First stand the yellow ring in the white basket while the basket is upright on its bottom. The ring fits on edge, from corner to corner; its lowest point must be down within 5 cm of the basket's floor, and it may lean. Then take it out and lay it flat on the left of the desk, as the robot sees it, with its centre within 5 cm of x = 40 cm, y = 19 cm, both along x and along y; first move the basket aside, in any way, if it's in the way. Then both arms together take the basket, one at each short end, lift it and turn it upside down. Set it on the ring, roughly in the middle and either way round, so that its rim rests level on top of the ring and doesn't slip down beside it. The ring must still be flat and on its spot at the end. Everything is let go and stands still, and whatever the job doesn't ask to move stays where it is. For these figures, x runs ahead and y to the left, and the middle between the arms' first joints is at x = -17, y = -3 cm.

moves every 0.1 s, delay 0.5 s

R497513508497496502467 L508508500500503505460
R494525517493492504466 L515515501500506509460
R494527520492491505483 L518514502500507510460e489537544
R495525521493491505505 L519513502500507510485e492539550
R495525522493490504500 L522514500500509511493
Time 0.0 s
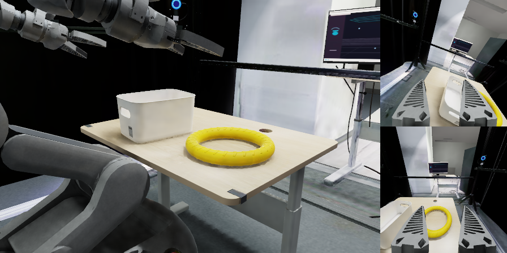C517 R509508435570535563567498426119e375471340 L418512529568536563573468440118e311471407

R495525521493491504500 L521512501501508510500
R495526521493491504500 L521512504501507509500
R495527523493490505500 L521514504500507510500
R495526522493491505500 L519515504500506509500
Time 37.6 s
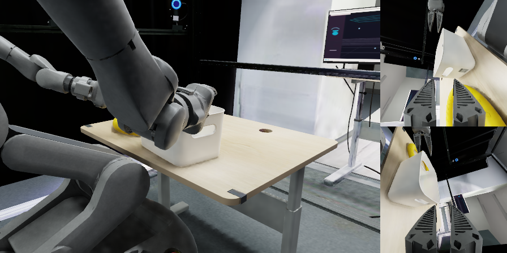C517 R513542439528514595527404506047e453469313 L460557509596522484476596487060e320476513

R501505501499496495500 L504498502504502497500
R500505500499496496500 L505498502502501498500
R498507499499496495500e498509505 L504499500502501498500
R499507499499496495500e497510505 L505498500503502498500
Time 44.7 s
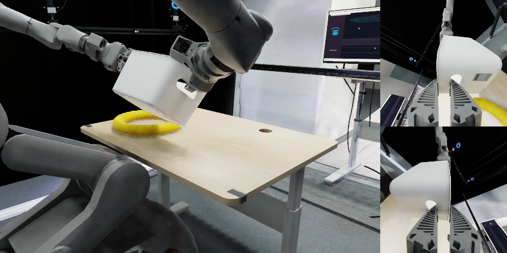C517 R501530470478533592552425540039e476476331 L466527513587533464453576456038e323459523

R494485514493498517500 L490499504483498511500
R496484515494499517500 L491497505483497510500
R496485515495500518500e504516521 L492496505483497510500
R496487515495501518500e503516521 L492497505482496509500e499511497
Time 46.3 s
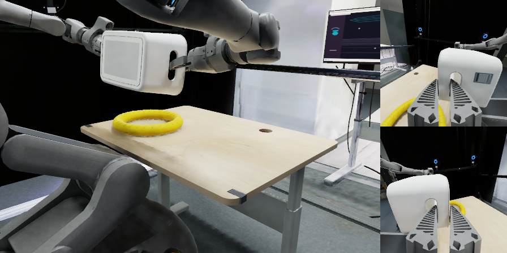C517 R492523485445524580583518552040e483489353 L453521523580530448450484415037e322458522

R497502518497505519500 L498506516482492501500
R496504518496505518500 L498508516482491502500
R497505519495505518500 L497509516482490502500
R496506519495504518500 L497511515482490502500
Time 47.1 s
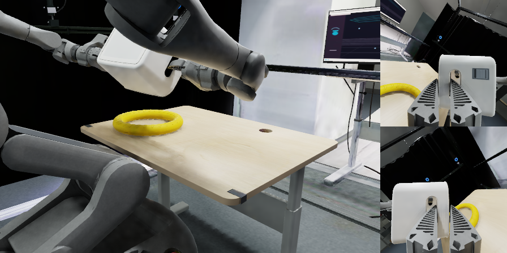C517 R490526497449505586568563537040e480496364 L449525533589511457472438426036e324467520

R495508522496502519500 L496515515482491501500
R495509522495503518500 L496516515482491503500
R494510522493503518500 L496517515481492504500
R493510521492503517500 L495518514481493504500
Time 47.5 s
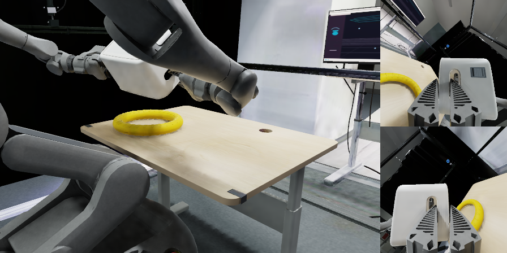C517 R489533504454499589550582527039e477500372 L447531541595503469484419443037e325472518

R494510521492503516500 L496518514481493503500
R494512523493503516500 L496519516481492503500
R494515526492504516500 L496522518482491504500
R493516529495504510500 L495524520488491503500
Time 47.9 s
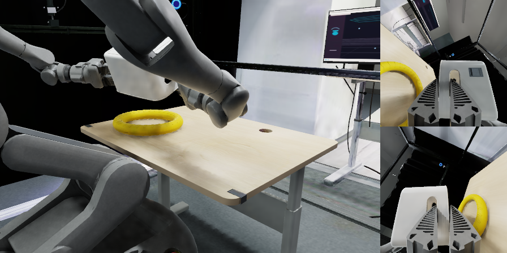C517 R488540511459496591529594517039e474503381 L445538548598500481493407464037e327476517

R492516528498504504500 L495524519494491501500
R493513526499504501500 L496521517497492501500
R495506518 L499512509499496501500
R494504515500501499500 L500511507501497501500
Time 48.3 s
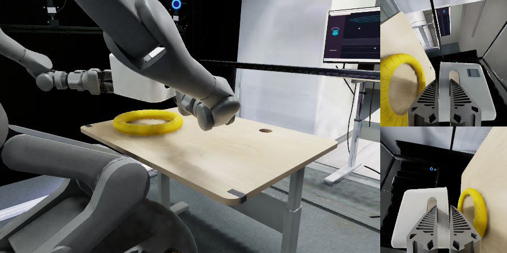C517 R487548519465501594508600502039e471504389 L442546555600502492501401488037e330480516

R494505515499501497500 L499512507502497502500
R494506514499500497500 L499512506502497502500
R493504512500500497500 L499510504501498502500
R494502511 L500508504501498502500
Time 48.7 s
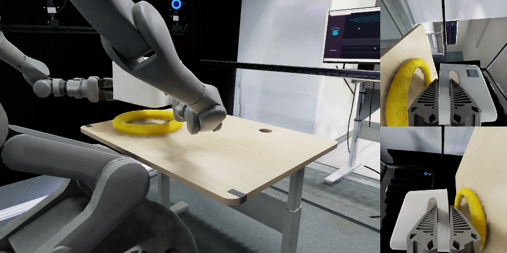C517 R486555526470503595505600498038e467504396 L440553561600504502504400494037e333483516

R494501510500500498500 L500506503
R495499509 L501504502500499500500
R496499508500500499500 L502504501500499500500
R496499507 L502504501501499501500e498503496
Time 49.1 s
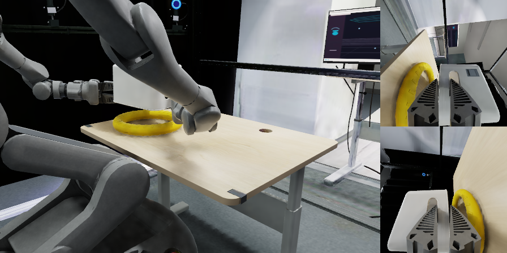C517 R485560531473507596508600495039e466504399 L439558565600507507507401492037e334484515

R495499508500500499500 L501504501
R496498507 L501504499
R496497506 L502502498
R496496504 L503500497e497501497
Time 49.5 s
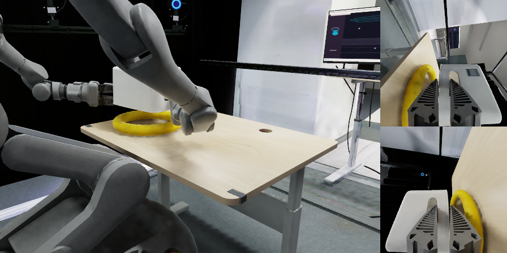C517 R485562532474508596510599494039e465504401 L438560567599508509509401491037e335484515

R496495504 L502500497e496501497
R496494504 L502500496
R496494504 L502500496
R497494504 L503500497
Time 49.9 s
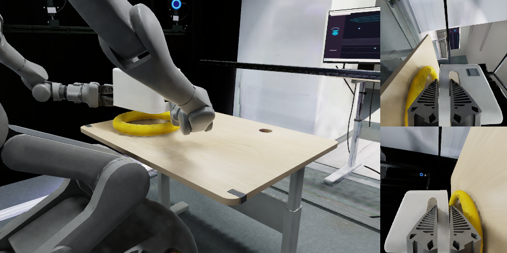C517 R484563534475509596510599493039e464504402 L437562568599509510510401490037e335485515

R497495503 L503500496
R497495503 L503500496e497499500
R496494504 L502499496
R496495503 L502499497
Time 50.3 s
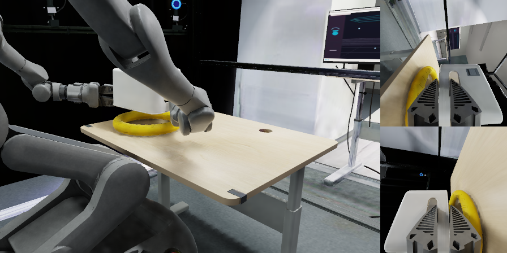C517 R484563534475510596511599493039e464504402 L437562568599509510510401490037e335485514

R496495503 L502499497
R496495503 L503500497
R496495503 L503500497
R496500503499499499500 L502505497500500501500e497501497
R496504503 L501510496500500503500e498502497
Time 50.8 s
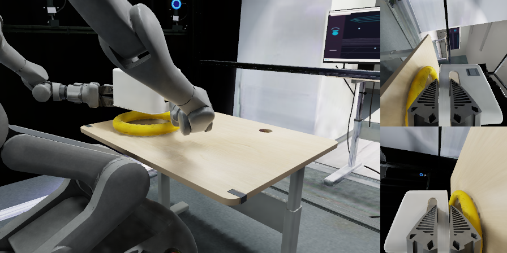C517 R484563534475510596511599493039e464504402 L437562568599509510511401490037e335485514

R496505501498499499500 L502512495
R496502502 L502507496
R496500502 L502504498500501501500
R495502501500499500500 L502505498
R495502502 L502506498500500502500
R497501503499499499500 L502506498e499502498
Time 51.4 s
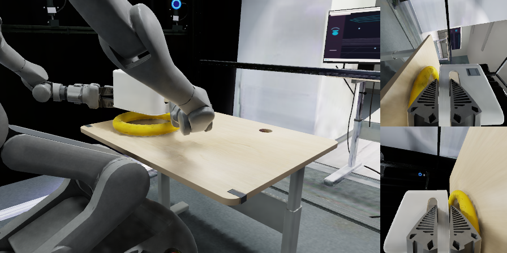C517 R484566534475512596512599490039e464504403 L437565568599512511513401490037e335486514

R496500503 L501505497
R496500503 L502505498500500501500
R496499502 L503503498
R496497503e499501499 L502501499
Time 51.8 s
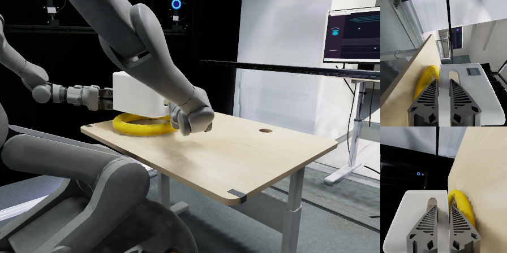C517 R484568533475514596513599489039e464504403 L437567568598514511515402490037e336486514

R496496503
R497495503 L502499498
R498495503 L503498497
R498495503 L502499497
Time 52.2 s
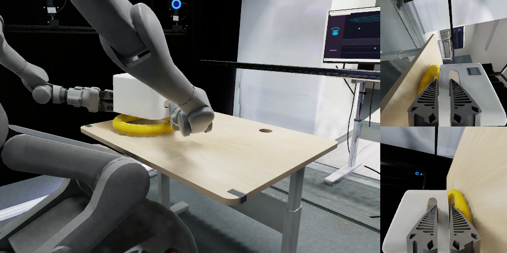C517 R484569533475515595513598488039e464503404 L437569567598516511517402490037e336486514

R497495503e497502498 L502498498
R497495503e497502498 L502498498
R497495503 L502499498
R497495503e497502498 L503498499
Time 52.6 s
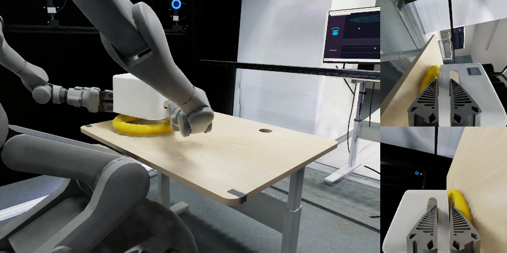C517 R484569534474515595514598488039e464503404 L437569568598516511517402490037e336486514

R497495503e497502498 L503498499
R497495502 L503499498
R497495502 L502499497
R497496502 L502499497
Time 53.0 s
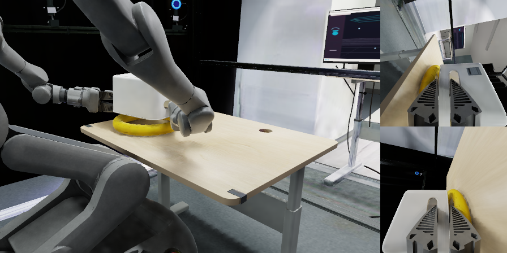C517 R484569534474515595514598488039e465503404 L437569567598516511517402490037e335486513

R497497502500500500514 L502500498500501500514
R496496502500500500507e499502496 L502499499500501500508
R498496501
hold
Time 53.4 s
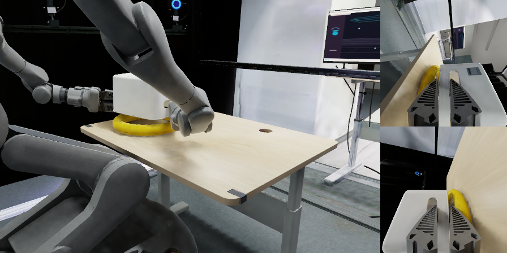C517 R484569534474515595514598488039e465503403 L437569568598516511517402490037e336486514

hold
hold
hold
R507500497 L495500504
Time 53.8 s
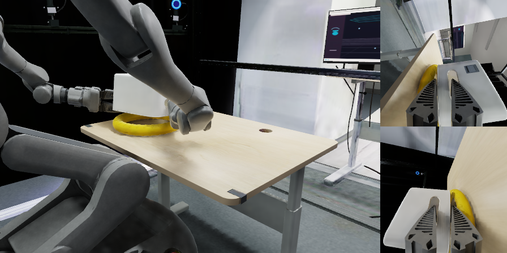C517 R483568534474515595514598488046e464504402 L438569567598516510517402490046e336486514

R512501492 L489500508
R517500490 L486501512
R517500490498500499500 L486500513500499502500
R516496482496500499500 L480494511500499503500e482491499
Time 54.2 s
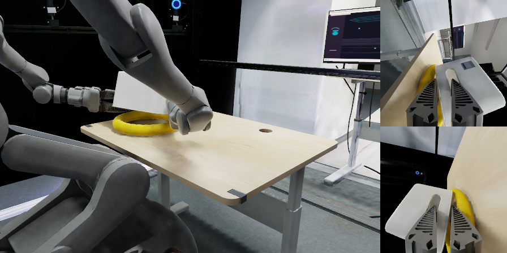C517 R483568534474515595514598488046e464504402 L438569567598516510517402490046e337486514

R515491476496500499500 L473491505500500504500e468489494
R507497478497500499500 L477497499499500504500
R507490471495500499500 L470490496499500505500
R510478462494500499500 L460479495499500507500
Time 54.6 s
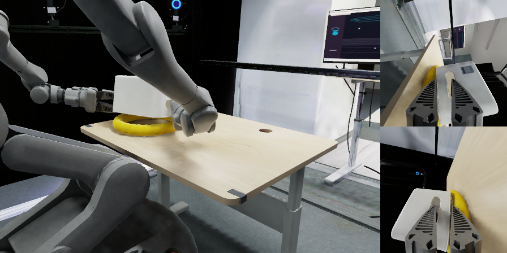C517 R487569531474516595514598487046e466503400 L433570570598517510518402490046e337484516

R504487469496499499500 L468489491499502506500
R497501485 L485504488499502504500
R499503497 L497504496
hold
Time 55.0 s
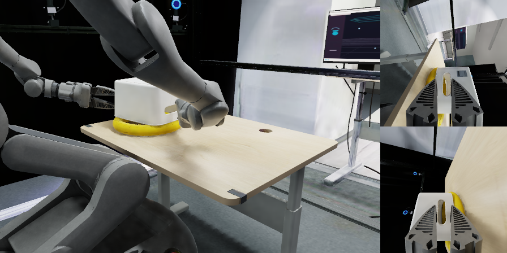C517 R492564523475521594515597482046e468505389 L425564573597520512522403491046e328480514

L499499502
L499499502
L500499502
hold
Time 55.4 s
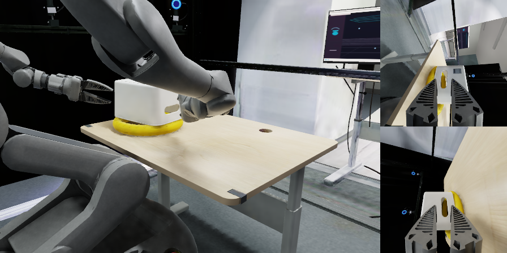C517 R493561516474525593516596479046e469505379 L417561570596526510527404491046e318475511

hold
hold
hold
hold
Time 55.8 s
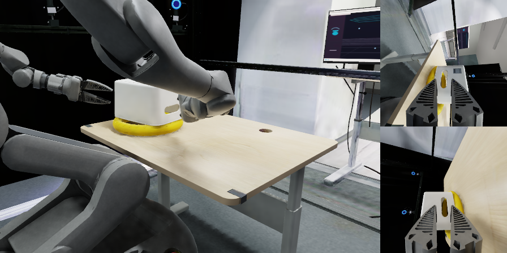C517 R493561516474525593516596479046e469505379 L417561570596526510527404491046e318475511

hold
hold
hold
hold
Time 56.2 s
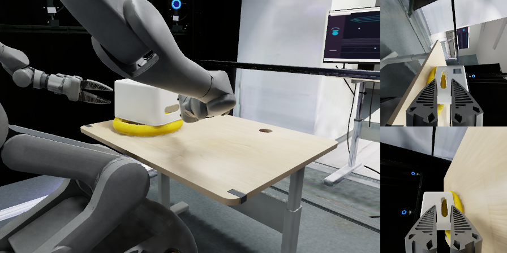C517 R493561516474525593516596479046e469505379 L417561570596526510527404491046e318475511

hold
hold
hold
hold
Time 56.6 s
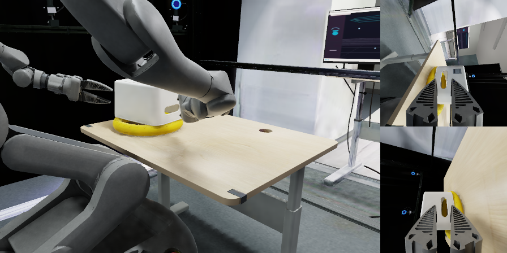C517 R493561516474525593516596479046e469505379 L417561570596526510527404491046e318475511

hold
hold
hold
hold
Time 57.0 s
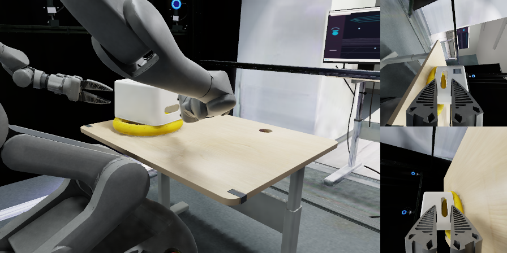C517 R493561516474525593516596479046e469505379 L417561570596526510527404491046e318475511

done
